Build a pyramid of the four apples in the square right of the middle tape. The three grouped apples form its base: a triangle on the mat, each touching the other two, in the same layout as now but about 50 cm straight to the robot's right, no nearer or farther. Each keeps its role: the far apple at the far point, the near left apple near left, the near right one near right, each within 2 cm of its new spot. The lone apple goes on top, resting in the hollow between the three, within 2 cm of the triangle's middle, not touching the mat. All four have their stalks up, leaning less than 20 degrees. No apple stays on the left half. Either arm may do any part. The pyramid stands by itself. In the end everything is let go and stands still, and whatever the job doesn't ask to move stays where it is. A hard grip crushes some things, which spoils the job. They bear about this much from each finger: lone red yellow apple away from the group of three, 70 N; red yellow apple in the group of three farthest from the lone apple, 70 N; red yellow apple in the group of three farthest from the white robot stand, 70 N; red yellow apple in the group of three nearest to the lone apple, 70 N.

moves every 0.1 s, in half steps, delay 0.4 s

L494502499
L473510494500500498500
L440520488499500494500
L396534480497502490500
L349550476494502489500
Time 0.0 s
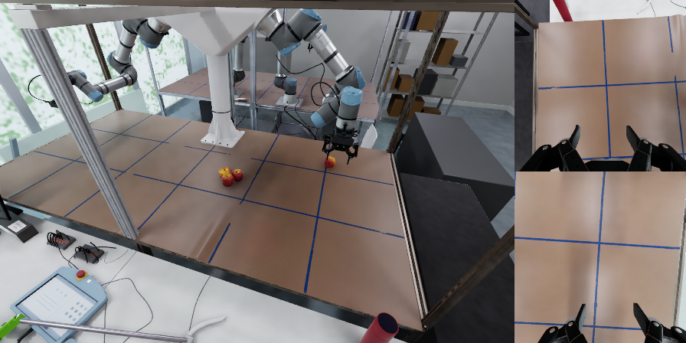C536 R202671621496600501403496522087 L593654479499600495407501536088

L302566480492502489500
L259582490491502491500
L302568497491502493500
L272578513492502497500
L244588533490502501500
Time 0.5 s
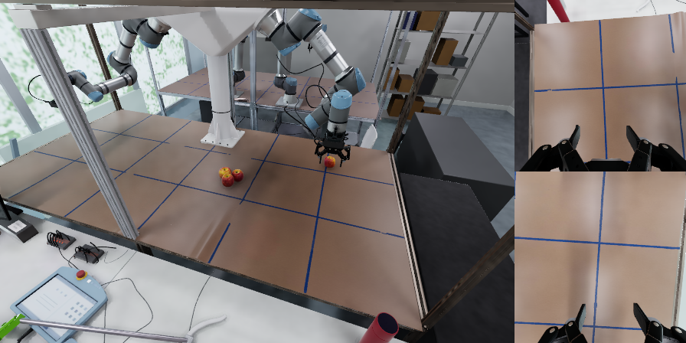C536 R202671621496600501403496522087 L580659477503600494407505536088

L290572530492502501500
L255582555491502505500
L229590583491500511500
L278574573493500511500
L252580602494498517500
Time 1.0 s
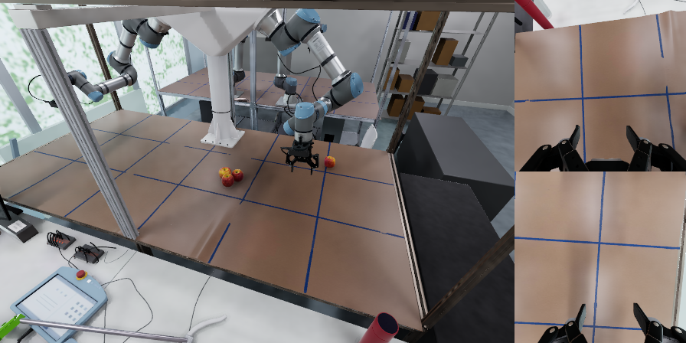C536 R202671621496600501403496522087 L550670477506599490407509537088

L317558581496500513500
L289564609496498519500
L270568636499496522500
L312554616500496518500
L301554638503496522500
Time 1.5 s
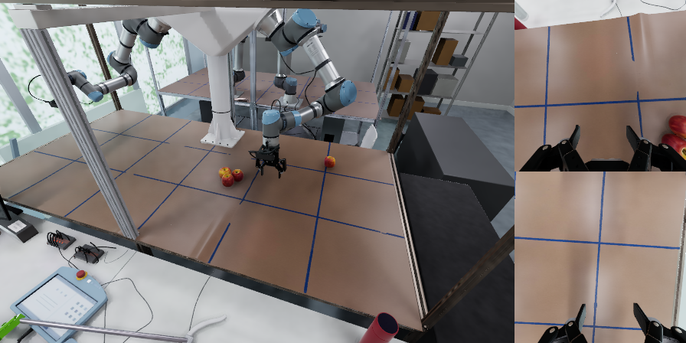C536 R202671621496600501403496522087 L514682487502599486407507536088

L308548649503494524500
L313544655505494524500
L334536646507494523500
L373526618507496519500
L416516580504498514500
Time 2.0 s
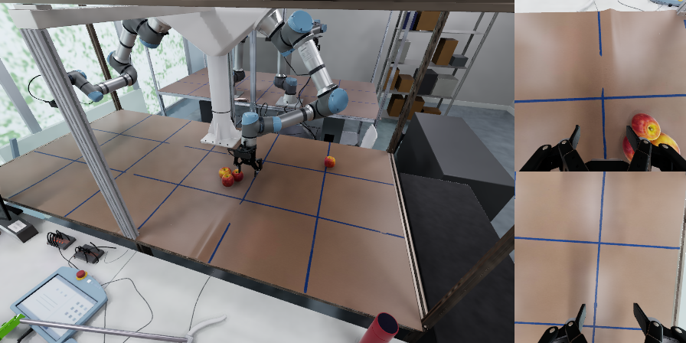C536 R202671621496600501403496522087 L482693507492599486406497534088

L450508549503498508500
L473502526
L484500512
L491498507
L494498503
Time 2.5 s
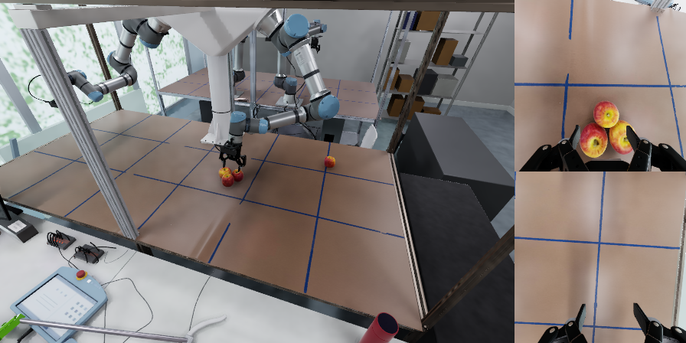C536 R202671621496600501403496522087 L462697524483598488406487532088

L496498503
hold
hold
hold
hold
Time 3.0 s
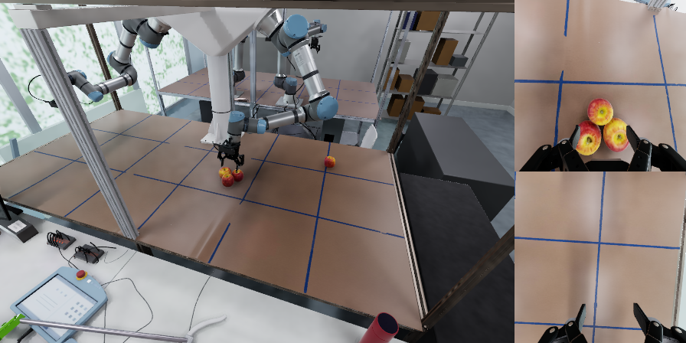C536 R202671621496600501403496522087 L460697526482598488406486531088

hold
L499512496
L499522492
L496534488
L496540484
L496544482
L496546482
L496548482
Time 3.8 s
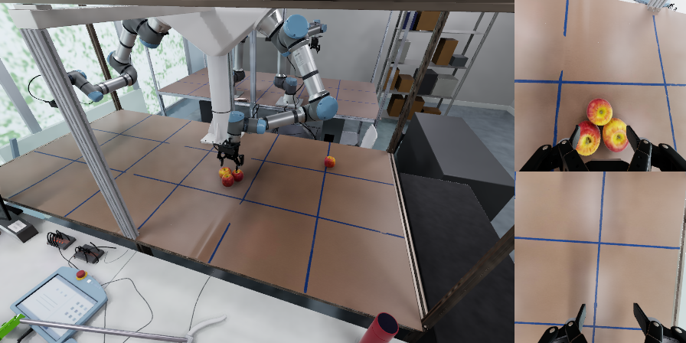C536 R202671621496600501403496522087 L460698526482598488406486531088

L496548484
L494548487
L492548487
L490548489
L490548489
